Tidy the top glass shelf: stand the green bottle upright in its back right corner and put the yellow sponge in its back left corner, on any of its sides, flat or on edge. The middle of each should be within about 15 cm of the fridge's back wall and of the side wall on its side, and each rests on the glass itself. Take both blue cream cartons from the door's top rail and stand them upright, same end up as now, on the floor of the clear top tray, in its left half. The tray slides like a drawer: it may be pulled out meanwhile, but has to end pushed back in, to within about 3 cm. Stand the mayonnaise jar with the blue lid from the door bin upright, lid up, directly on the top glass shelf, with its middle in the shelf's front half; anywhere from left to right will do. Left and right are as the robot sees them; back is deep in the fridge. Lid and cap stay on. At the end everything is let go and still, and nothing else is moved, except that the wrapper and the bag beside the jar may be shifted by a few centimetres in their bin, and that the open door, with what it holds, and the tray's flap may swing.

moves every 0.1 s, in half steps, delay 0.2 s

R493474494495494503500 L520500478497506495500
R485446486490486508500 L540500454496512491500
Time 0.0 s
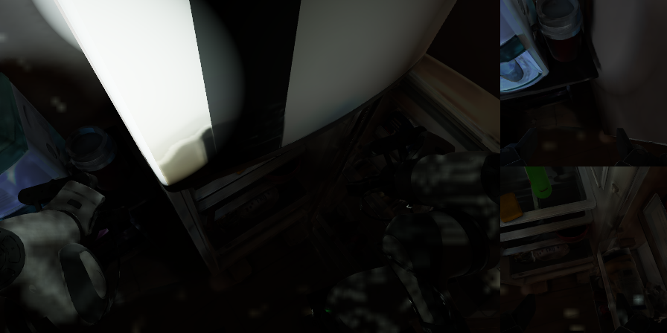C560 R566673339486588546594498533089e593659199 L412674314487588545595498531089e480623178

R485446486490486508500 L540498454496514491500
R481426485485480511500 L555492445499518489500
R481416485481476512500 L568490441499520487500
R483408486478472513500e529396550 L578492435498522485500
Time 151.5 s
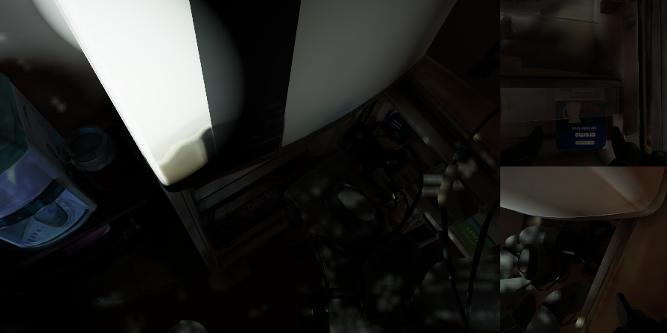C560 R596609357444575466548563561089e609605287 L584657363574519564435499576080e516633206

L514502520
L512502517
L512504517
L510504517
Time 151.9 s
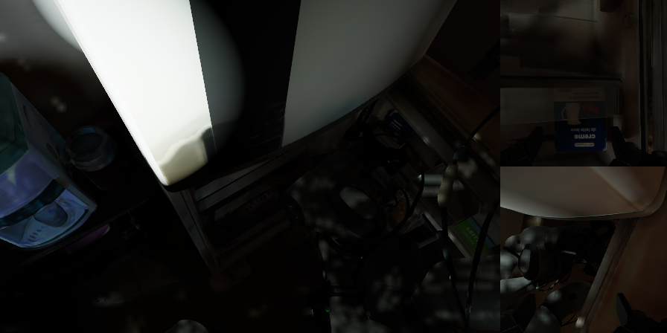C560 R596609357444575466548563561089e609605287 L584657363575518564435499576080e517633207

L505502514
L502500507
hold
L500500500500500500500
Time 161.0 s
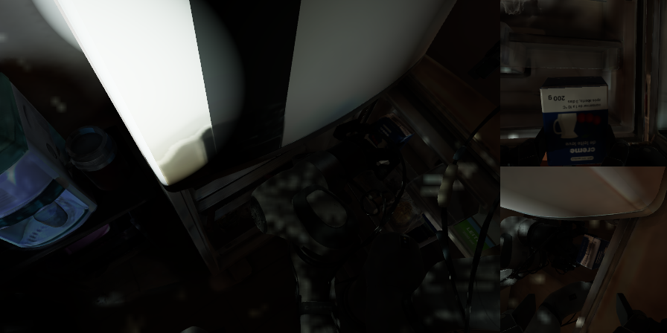C560 R596609357444575466548563561089e609605287 L573642352581514557442501581065e504624198

L492536492496498507490
L493536494496498507490
L493536494496498507490
L495534495496498507490
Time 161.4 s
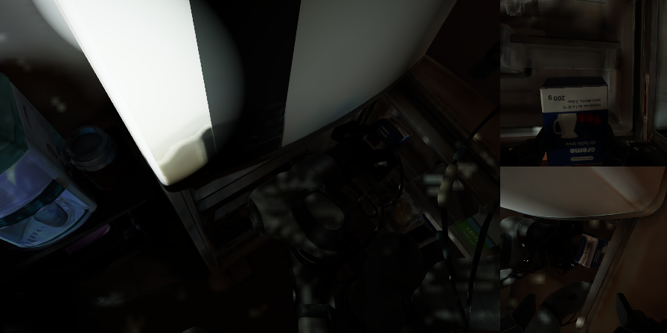C560 R596609357444575466548563561089e609605287 L572642351581514558442501581065e504625197

L499528496496498507490
L501518496
L502508499
hold
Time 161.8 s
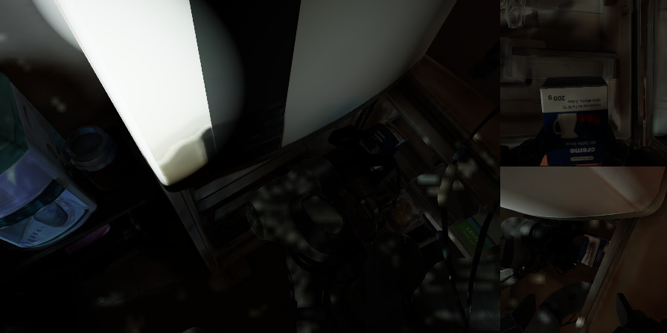C560 R596609357444575466548563561089e609605287 L571646350580517558441500581065e504626196

hold
L499498504
L499498506
L499498506
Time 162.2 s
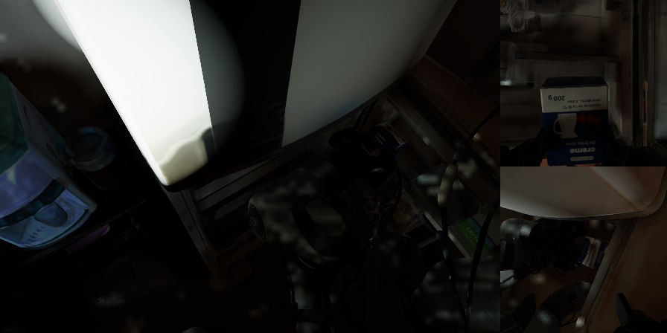C560 R596609357444575466548563561089e609605287 L571647350580518558441500581065e505627195

L499498506
L499498506
L499498506
L499498504
L501498504
L501498502
L503498503
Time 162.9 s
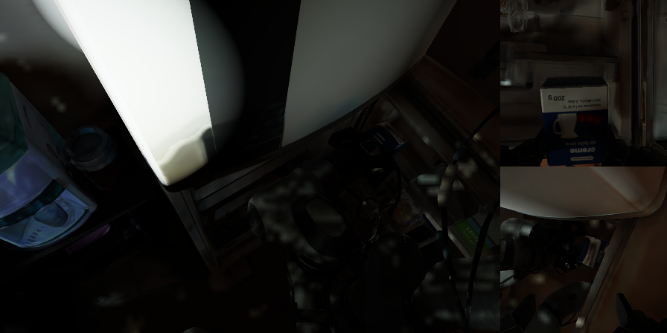C560 R596609357444575466548563561089e609605287 L571647350579518558441500581065e505627195

L503498503
L504498501
L478498497502492499490
L452500492502484500490
L426500482502474499490
L409500469502470499490
L413498460503472497490
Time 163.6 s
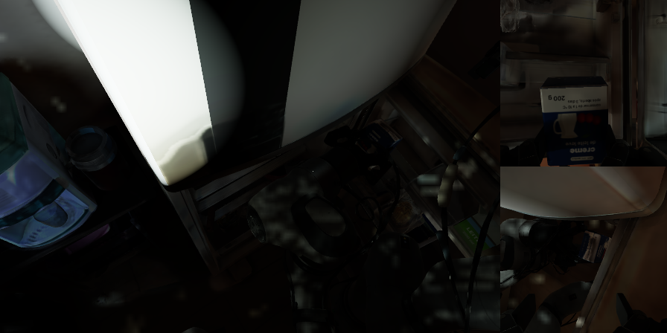C560 R596609357444575466548563561089e609605287 L568647352576518563436499577065e505627194

L408496457505470497490
L403496458505468497490
L404496462507470498490
L400494461507468496490
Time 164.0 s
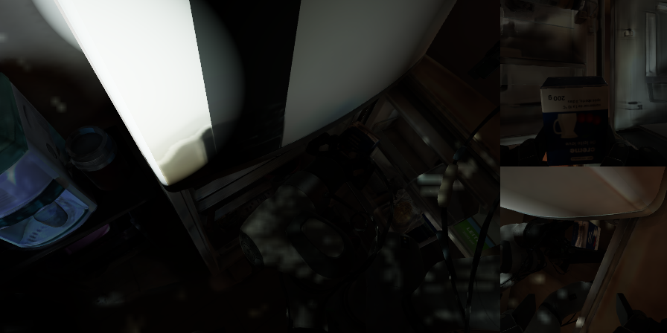C560 R596609357444575466548563561089e609605287 L556647350565519574425499566065e502631187

L396494462507464496490
L408494465507468496490
L408496463507466496490
L404500464509464496490
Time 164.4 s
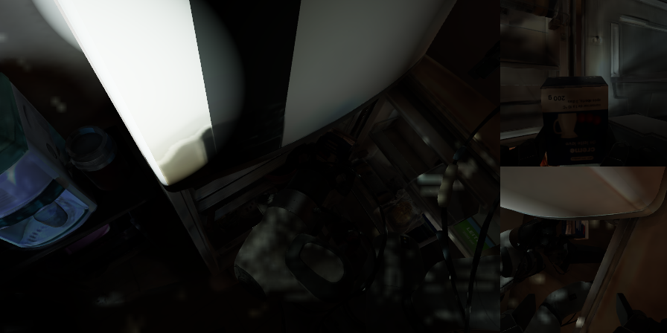C560 R596609357444575466548563561089e609605287 L544647348552518583415498553065e499635181

L421502468507470498490
L419506468507468498490
L411508468509462498490
L431508473506472499490
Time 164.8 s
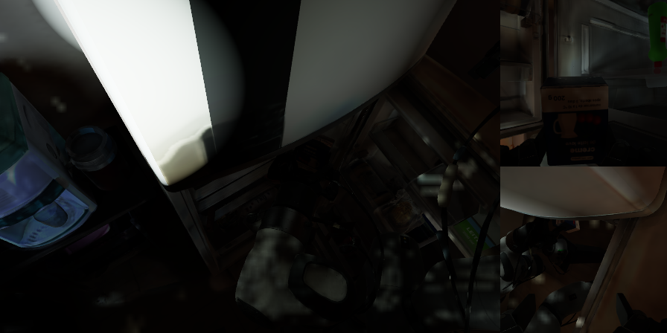C560 R596609357444575466548563561089e609605287 L530646344534514593406498535065e497640176

L425510471506470499490
L415508471509466498490
L424508473507472498490
L421510470506470499490
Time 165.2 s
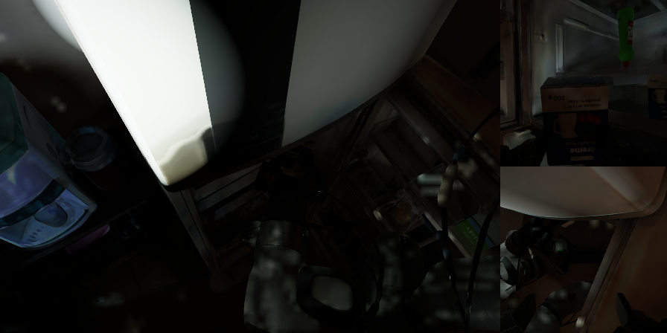C560 R596609357444575466548563561089e609605287 L521646342520512597402497521064e497642174

L411510470506468499490
L416510471506470499490
L412512472506470499490
L412512472506470499490
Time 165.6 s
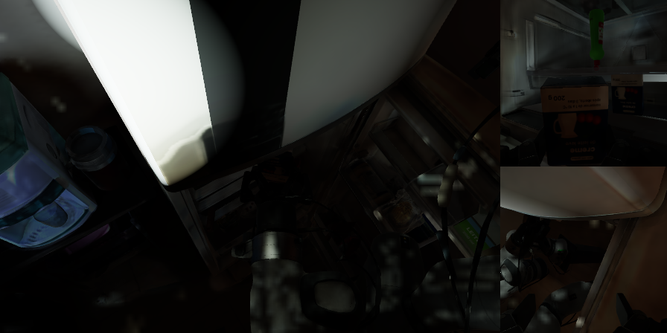C560 R596609357444575466548563561089e609605287 L509646339501509600400498501064e497643174

L417510476506472499490
L425510479506476501490
L432508483506480501490
L438506485506482501490
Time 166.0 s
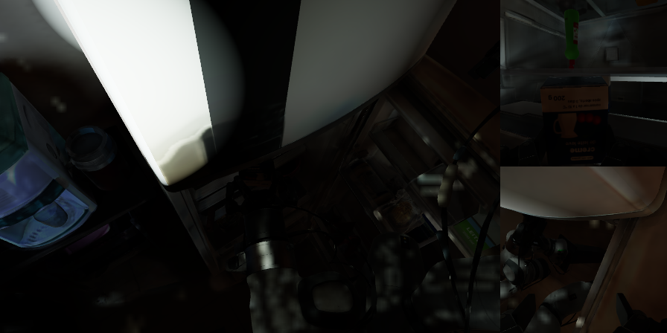C560 R596609357444575466548563561089e609605287 L498647336487507599401499487064e497644174

L446506487506484501490
L458504488504490501490
L464506489504492501490
L466506487503492503490
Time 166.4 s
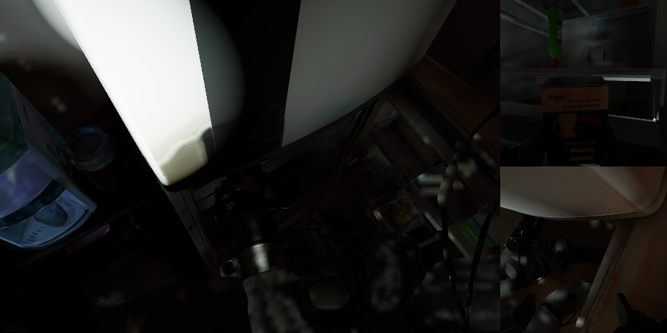C560 R596609357444575466548563561089e609605287 L492647335479506598402500479064e499644175

L464506487503492503490
L462504488503490503490
L462506488503490503490
L466506489503492503490
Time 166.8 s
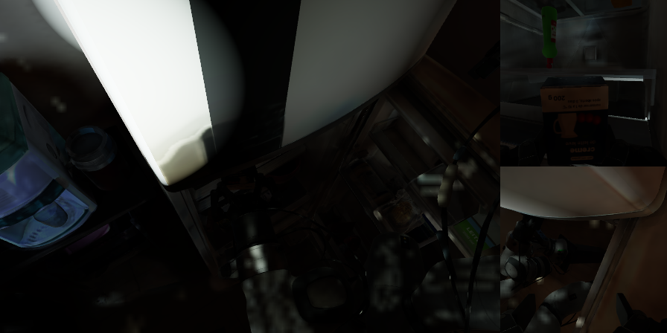C560 R596609357444575466548563561089e609605287 L489648334476506597403500476064e499644175

L473506491503494503490
L477504492
L482504491
L482504491
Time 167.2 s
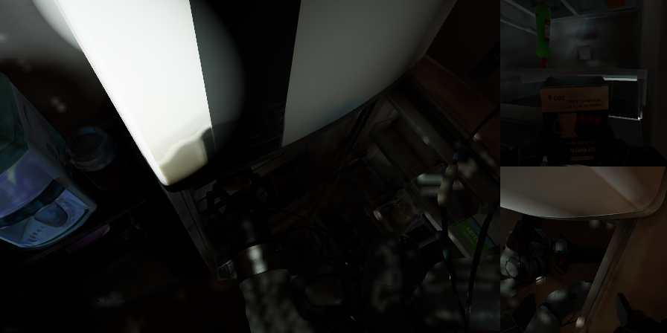C560 R596609357444575466548563561089e609605287 L487648334473506596404500473064e500645175

L483504492
L485504492
L489502495
L495500497
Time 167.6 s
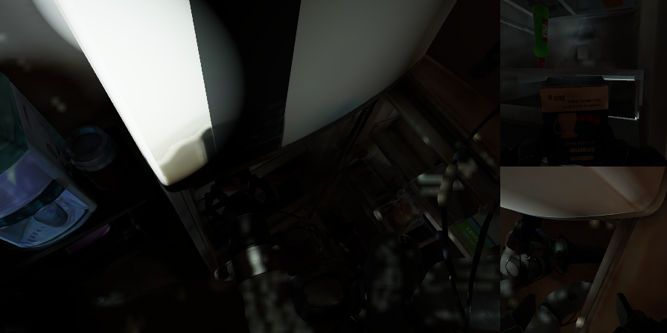C560 R596609357444575466548563561089e609605287 L486648333472505596404500472064e500645175

hold
L503500503
L507502504
L505504503
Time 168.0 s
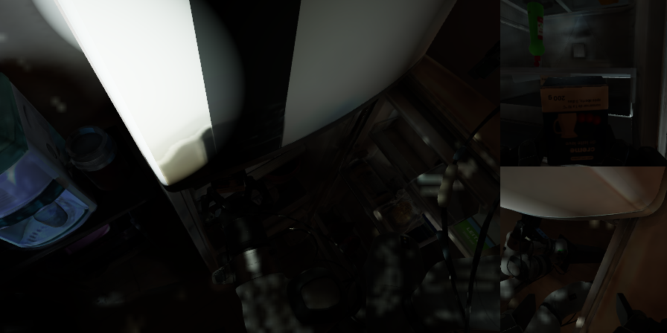C560 R596609357444575466548563561089e609605287 L484648332471503596404499471064e501648174

L505504503
L503502503
hold
hold
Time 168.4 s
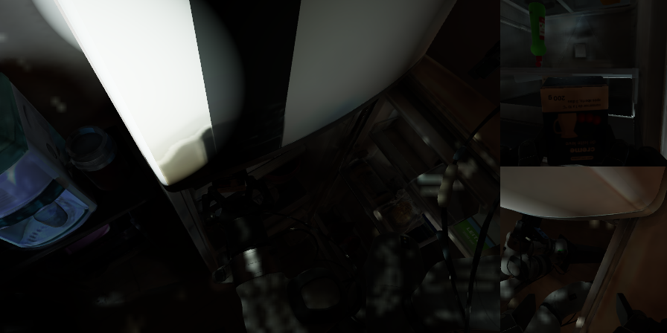C560 R596609357444575466548563561089e609605287 L484648332472503596404499472064e501648174

hold
L496502509499498498490
L491500518499496498490
L485500529499492498490
L481500536500490500490
L482498541500488500490
L486498542500488500490
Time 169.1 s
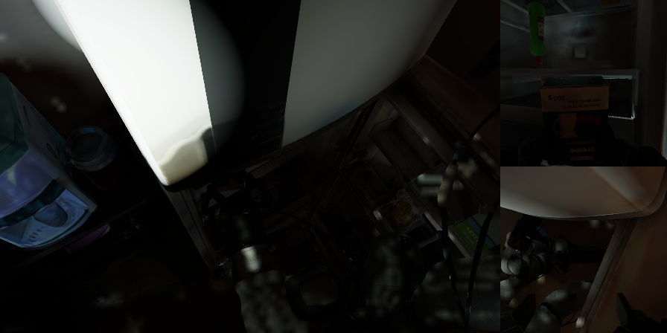C560 R596609357444575466548563561089e609605287 L484648333471504596404500471064e502648175

L490492539500490498490
L494488533500494498490
L497484530
L498484526499496498490
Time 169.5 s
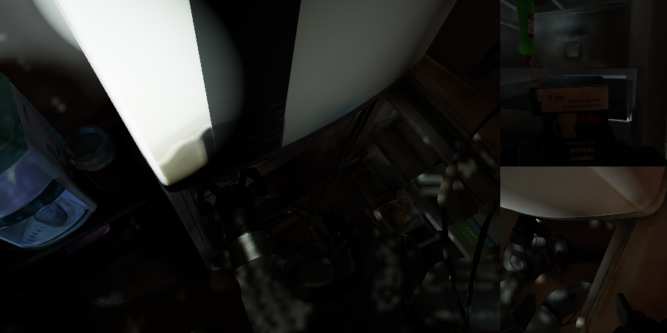C560 R596609357444575466548563561089e609605287 L480648339466503594406499466064e509649181

L496480526
L495478528498496500490
L493476529
L490474531498494500490
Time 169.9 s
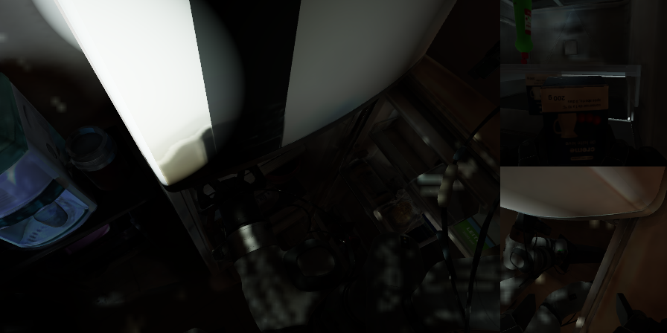C560 R596609357444575466548563561089e609605287 L479646342465503593406500465064e512648184

L492478525
L495484519
L492486523
L489486528498494501490
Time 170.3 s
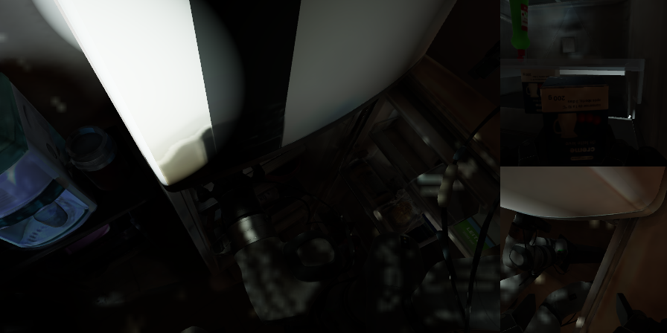C560 R596609357444575466548563561089e609605287 L478645345463503593407501463064e514647188

L484486541498492501490
L478488554498490501490
L474488564498488501490
L471486569498486501490
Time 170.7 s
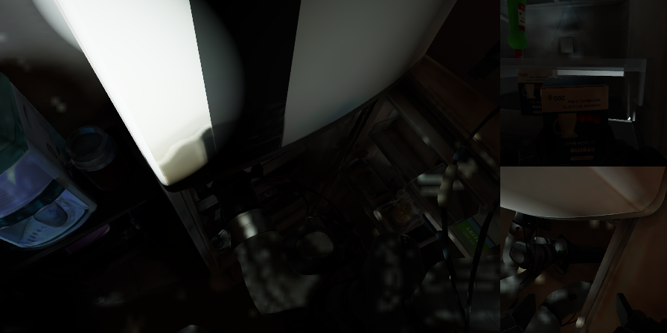C560 R596609357444575466548563561089e609605287 L477645347462504592408501461064e516646191

L473482568500486502490
L476482564500488500490
L482480557500490500490
L485480552502490500490
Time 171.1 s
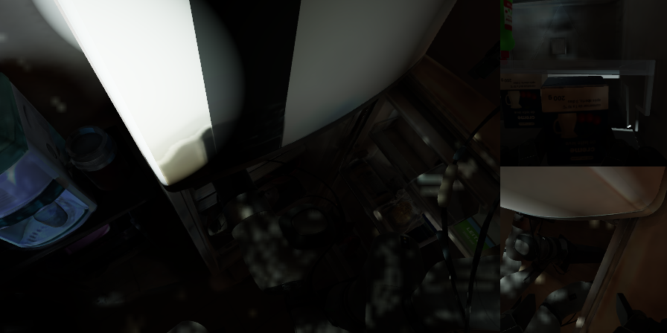C560 R596609357444575466548563561089e609605287 L472646355456504590410500456064e521646201

L489480545502492500490
L490480539502494500490
L495486528
L500494518
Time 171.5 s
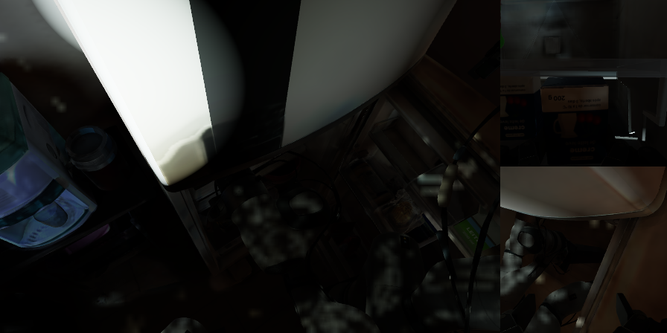C560 R596609357444575466548563561089e609605287 L469646361453504588412499453064e525646209

L503500513
L504506509
L502504507
L501506506
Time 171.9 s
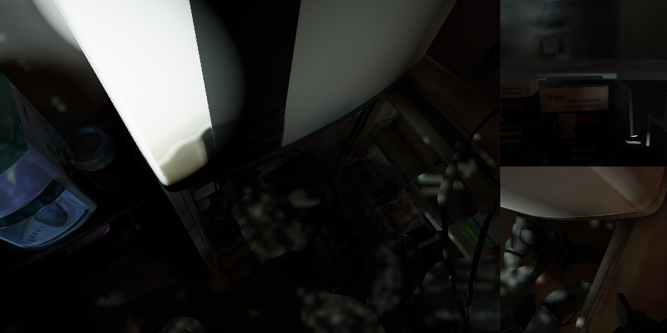C560 R596609357444575466548563561089e609605287 L469646363452505587412499452064e526646212

L499506504
L499506504
L499506504
L499506504
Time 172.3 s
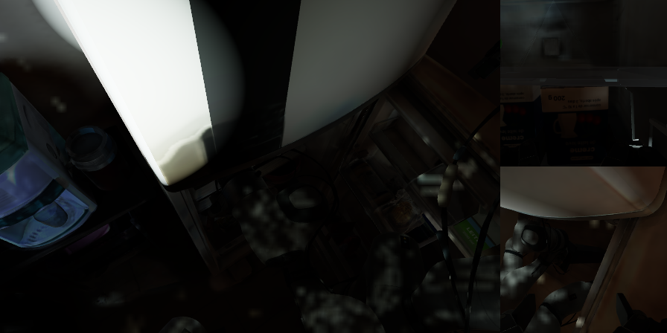C560 R596609357444575466548563561089e609605287 L469647364452505588412499452064e526646212

L499506504
L499506504
L499506504
L499506504
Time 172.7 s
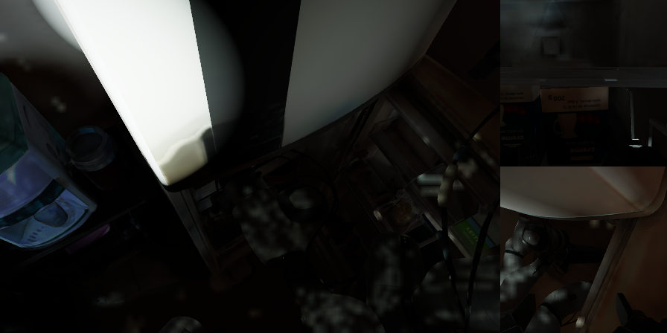C560 R596609357444575466548563561089e609605287 L469648364452504587413500452064e527647212

L501506504
L501504502
L501504502
L501504502
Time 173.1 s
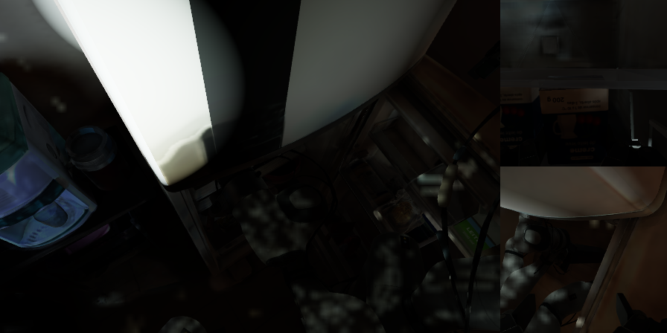C560 R596609357444575466548563561089e609605287 L469648364451503587413500451064e527649213

L501504502
L501504502
L501504502
L501504502
L501504502
L501504502
L501504502499500498518
L501504502499500498518
L501504502499500498518
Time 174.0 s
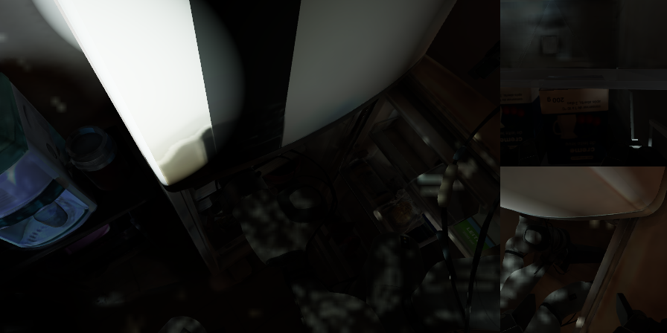C560 R596609357444575466548563561089e609605287 L469648364451503587413499451064e527649213

L500498498498498500511
L497488495
L493486494
L492486492
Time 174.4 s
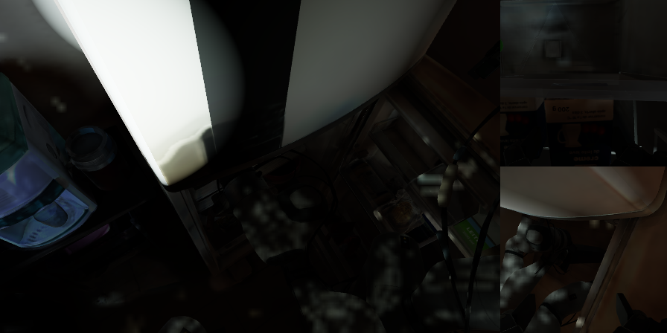C560 R596609357444575466548563561089e609605287 L470650365452505588412500452082e527649214

L494486492
L495488495
L499492498
L500496498
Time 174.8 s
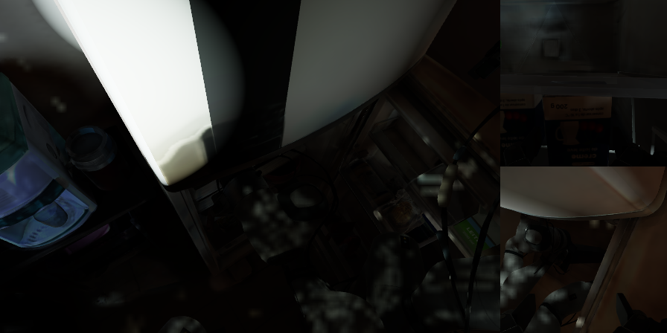C560 R596609357444575466548563561089e609605287 L469649365451505587413501451082e527648214

hold
L507500487
L514500479500502502500
L524498463500506500500
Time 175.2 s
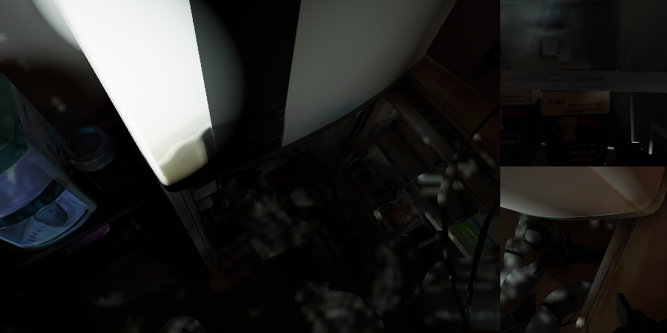C560 R596609357444575466548563561089e609605287 L469648364450504587413500450082e527647213

L533500448500510500500
L540502430498518500500
L541506417498524500500
L542508412498530500500
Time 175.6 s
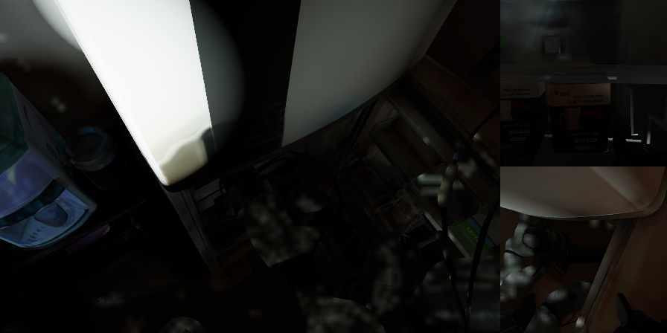C560 R596609357444575466548563561089e609605287 L471647362451503587413500451082e526647211

L543510410498536500500
L554522447495538503500
L562532484494538507500
L567538514494536509500
